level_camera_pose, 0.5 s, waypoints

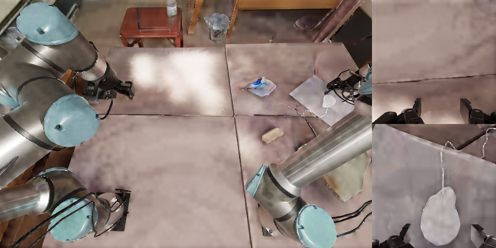R 818 693 489, -1 100 0, -83 0 56, 87. L -245 459 336, 2 98 21, -99 0 11, 61. Camera 756, -1 90 43, 100 1 0
R704673372499600500417500556087 L439615334502598521401500511061

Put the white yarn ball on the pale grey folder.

R705669372500600500417500556087
